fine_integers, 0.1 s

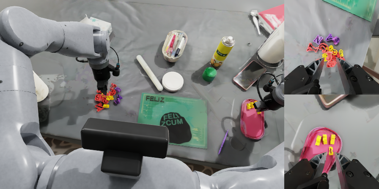R 383 -504 23, 0 -1 -100, 31 -95 0, 20. L 384 186 48, -29 -5 -96, -95 -14 29, 32. Camera 5 -28 864, 42 5 -90, 12 -99 0
38271,-50377,2343,30976,4943,-50,1960,38405,18608,4805,21941,-18960,-2752,3213

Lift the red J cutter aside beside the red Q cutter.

38362,-50291,2449,30989,4943,-56,2612,38326,18693,4123,21928,-18957,-2779,3276
